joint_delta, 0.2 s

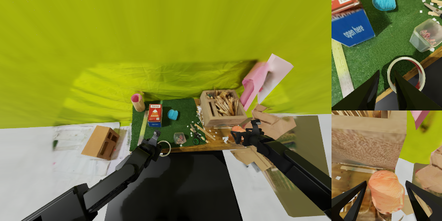R joints 20 45 12 -89 -41 1 17, 418 -399 19, 69 11 -71, 17 -99 1, 91. L joints -9 -26 -50 107 13 22 -45, 349 78 19, 50 -29 -82, -50 -87 0, 33. Torso joints 260. Base. Camera 220 27 605, 50 0 -87, 0 -100 0

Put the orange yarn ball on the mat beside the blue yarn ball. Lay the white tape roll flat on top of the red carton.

R500500500500500506498491 L500501500500500500500491 B500500500
